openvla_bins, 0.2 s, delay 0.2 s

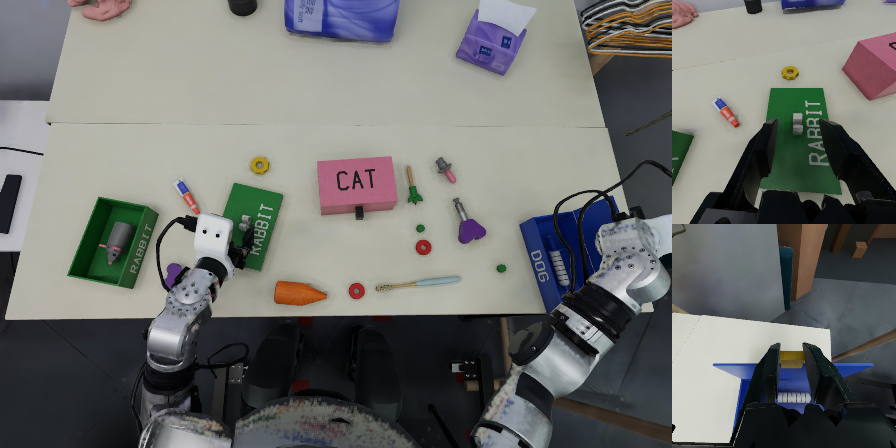R 490 30 577, 73 5 68, 16 96 -25, 24. L -174 4 648, 18 -62 76, 97 24 -3, 44. Camera 691, 3 -27 -96

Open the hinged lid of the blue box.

122 128 124 126 127 127 121 128 128 128 128 128 128 140
